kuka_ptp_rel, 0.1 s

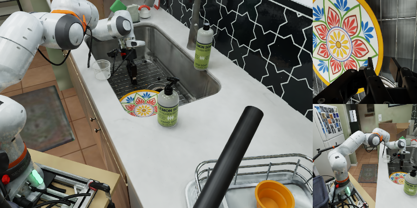R joints -2 60 -5 -63 -17 99 52, 150 646 100, 31 -43 -85, -53 67 -52, 32. Camera 592 -307 884, -24 71 -67, 95 32 0

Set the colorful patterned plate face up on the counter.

PTP_REL {A1 0.01, A2 -0.03, A3 0.00, A4 -0.07, A5 -0.02, A6 0.03, A7 0.01}
GRIP(32.1)
